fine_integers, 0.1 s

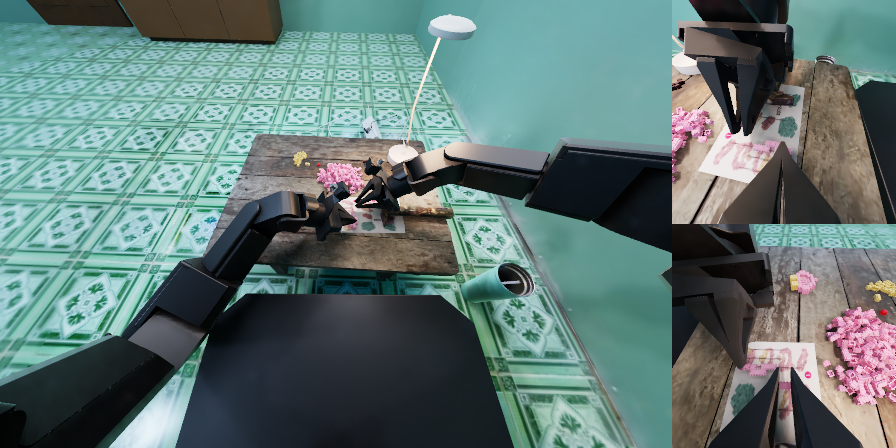R 520 -42 35, -4 78 -63, 100 4 -1, 12. L 466 -19 32, 17 -85 -50, -98 -19 0, 0. Base. Camera 218 24 439, 50 -1 -86, 1 -100 1
51968,-4155,3461,-16474,-17130,-7801,1249,46559,-1897,3177,17603,-14505,10167,0,0,0,0

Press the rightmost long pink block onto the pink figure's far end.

51528,-4290,3757,-16435,-17120,-7871,859,46499,-1925,3172,17566,-14533,10214,0,0,0,0
